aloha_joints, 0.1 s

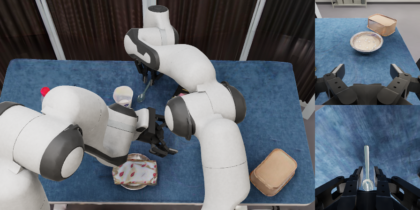R joints 11 55 8 -68 4 110 -6, 664 -19 43, -26 11 -96, -42 -91 1, 22. L joints -9 11 -21 -144 -100 136 105, 368 -115 117, -1 -84 -54, -100 1 0, 85. Camera -204 -56 1359, 50 0 -87, 0 -100 0
[-0.165, 0.199, -0.366, -2.512, -1.743, 2.366, 1.839, 1.00, 0.196, 0.961, 0.137, -1.193, 0.066, 1.924, -0.097, 0.26]

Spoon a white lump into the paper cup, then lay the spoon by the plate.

[-0.165, 0.199, -0.366, -2.512, -1.743, 2.366, 1.839, 1.00, 0.199, 0.980, 0.134, -1.192, 0.058, 1.965, -0.107, 0.26]
